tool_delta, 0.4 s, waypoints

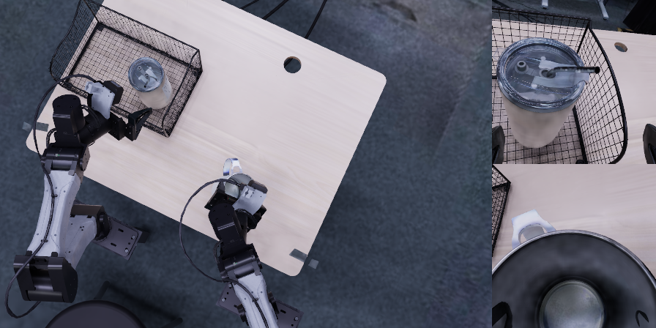R -26 1374 150, 2 65 76, 87 36 -33, 83. L -270 1299 354, 61 49 62, 78 -25 -58, 97. Camera 1496, 0 99 16, 100 0 0

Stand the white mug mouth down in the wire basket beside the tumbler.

R534449509529498535480 L481529482487501457501
